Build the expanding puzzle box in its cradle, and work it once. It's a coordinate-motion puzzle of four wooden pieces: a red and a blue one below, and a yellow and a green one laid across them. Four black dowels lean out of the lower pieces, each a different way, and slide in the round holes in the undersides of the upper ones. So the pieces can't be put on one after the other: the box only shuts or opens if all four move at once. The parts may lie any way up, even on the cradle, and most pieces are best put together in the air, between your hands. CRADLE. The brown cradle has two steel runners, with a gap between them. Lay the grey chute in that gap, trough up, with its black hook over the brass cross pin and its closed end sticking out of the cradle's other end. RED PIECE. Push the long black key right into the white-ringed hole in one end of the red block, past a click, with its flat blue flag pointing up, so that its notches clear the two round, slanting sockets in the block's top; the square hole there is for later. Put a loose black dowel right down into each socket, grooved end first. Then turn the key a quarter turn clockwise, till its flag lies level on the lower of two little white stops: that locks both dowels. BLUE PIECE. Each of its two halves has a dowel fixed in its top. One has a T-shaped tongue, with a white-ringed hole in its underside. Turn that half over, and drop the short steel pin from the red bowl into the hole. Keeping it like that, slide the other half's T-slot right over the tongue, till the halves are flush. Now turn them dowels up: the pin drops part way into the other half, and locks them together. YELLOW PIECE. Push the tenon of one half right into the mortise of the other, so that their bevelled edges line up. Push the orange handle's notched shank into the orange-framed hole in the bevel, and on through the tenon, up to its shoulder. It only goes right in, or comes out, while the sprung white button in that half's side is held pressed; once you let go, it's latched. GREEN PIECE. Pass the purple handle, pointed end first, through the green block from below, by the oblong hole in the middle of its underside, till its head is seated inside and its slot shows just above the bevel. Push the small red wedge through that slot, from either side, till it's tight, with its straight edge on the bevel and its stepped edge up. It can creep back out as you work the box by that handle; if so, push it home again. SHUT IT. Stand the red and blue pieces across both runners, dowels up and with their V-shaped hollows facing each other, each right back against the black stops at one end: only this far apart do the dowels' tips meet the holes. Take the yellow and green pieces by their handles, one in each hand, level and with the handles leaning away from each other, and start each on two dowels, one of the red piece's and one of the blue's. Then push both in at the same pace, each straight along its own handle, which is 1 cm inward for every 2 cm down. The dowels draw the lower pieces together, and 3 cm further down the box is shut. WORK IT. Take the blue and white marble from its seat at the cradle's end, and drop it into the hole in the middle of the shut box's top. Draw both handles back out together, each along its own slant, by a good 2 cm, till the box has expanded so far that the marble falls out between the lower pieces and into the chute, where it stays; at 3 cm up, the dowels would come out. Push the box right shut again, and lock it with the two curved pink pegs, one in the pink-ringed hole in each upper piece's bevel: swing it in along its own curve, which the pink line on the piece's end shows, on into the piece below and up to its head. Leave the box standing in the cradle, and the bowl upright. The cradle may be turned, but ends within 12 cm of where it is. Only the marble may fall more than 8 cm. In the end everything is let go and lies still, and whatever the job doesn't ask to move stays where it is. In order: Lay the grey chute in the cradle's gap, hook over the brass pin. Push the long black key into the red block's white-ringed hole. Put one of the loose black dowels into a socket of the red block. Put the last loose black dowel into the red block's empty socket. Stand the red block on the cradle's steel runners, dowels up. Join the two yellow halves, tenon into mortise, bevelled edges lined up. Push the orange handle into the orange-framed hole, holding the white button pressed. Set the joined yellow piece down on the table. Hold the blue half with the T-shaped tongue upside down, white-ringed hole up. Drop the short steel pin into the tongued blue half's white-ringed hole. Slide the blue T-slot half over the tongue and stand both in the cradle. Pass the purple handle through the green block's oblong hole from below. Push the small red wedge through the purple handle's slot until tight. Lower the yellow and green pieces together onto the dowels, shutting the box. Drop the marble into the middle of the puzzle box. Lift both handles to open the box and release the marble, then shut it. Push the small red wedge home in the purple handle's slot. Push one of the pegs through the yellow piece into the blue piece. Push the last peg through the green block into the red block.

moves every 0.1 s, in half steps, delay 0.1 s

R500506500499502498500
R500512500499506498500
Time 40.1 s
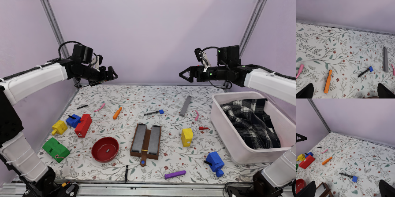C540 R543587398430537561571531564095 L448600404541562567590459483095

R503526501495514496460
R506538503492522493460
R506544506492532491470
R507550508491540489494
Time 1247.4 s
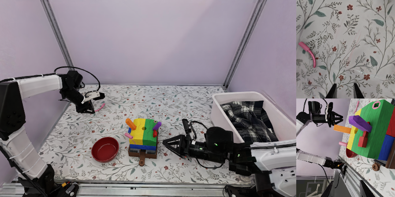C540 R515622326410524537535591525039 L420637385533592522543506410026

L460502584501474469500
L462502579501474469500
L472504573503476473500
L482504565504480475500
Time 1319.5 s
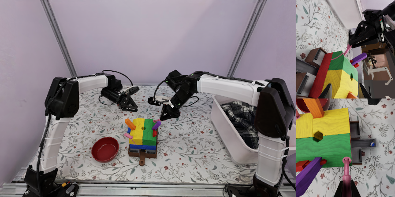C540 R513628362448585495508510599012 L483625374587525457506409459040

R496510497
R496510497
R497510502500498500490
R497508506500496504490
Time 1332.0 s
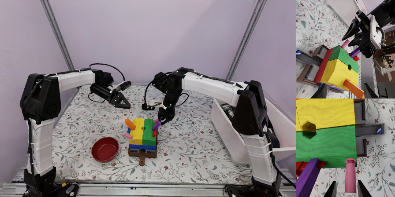C540 R514630361471595493512511599037 L474617371587537468511421439055

R525402525517496548514 L465490503542498509500
R520420516514494538500 L473496506533498509500
R519436510509494529500 L477500504525498509500
R518444508509494525500 L481502504522498506500
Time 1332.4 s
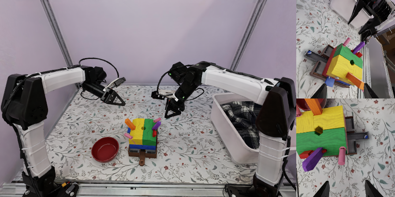C540 R518620364452588498512509599054 L469613370587544476514433427055

R519448505509496520500 L483500503519498505500
R518448504510496517500 L486500503516498505500
R514452501509496516500 L489500504514500504500
R514454501510496513500 L489500504514500504500
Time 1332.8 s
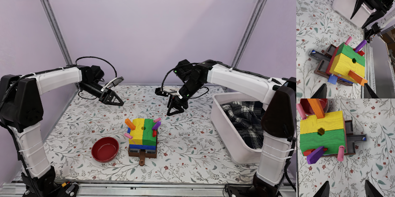C540 R520617365447585498511509599054 L467613370586546479515438423055

R517456502510498513500 L488502502512500505500
R520454503510498513500 L488500502512498505500
R518456504509498511500 L488498500511498503500
R514458504509498511500 L491500500511498503500
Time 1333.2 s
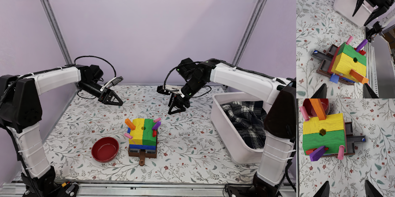C540 R522615365445583498510509599054 L466612370586547481515440421055

R510464501508498509500 L492500502508498502500
R508466498508498509500 L493504504506500503500
R509466500508498507500 L493504504506500503500
R509466500508498507500 L495504503506500503500
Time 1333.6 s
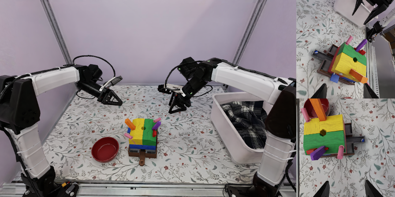C540 R522614365444583498510509599054 L466612370586548482515442420055

R509466500508498507500 L495506503
R509466500508498507500 L495504503
R509466500508498507500 L495504503
R509466500508498507500 L495504503
R509470500507498508500 L495504503
R507478501505498504500 L495504503
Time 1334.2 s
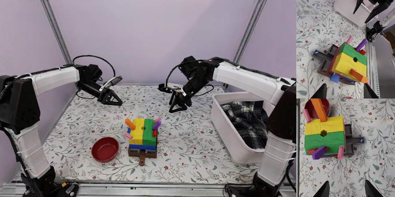C540 R523612365442582500510507599054 L466612370586548482515442420055

R503492501 L495504503
L497502502
hold
hold
